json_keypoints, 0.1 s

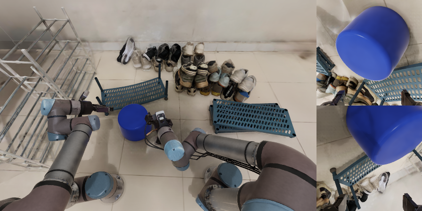R 336 25 258, 86 23 -45, 1 89 46, 88. L 401 300 266, 34 -70 -63, 54 70 -47, 88. Camera -96 24 1000, 56 -2 -83, -7 -100 -2
{"right": {"points": [232.8, -2.0, 312.7, 335.9, -22.7, 233.8, 336.8, 72.9, 283.1]}, "left": {"points": [359.6, 383.5, 341.4, 429.7, 337.4, 240.1, 371.7, 262.5, 291.2]}}

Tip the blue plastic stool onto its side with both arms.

{"right": {"points": [211.1, 61.9, 259.2, 320.7, 45.4, 188.6, 318.5, 136.6, 245.7]}, "left": {"points": [371.5, 381.3, 292.7, 438.7, 320.2, 197.6, 373.1, 255.8, 253.5]}}
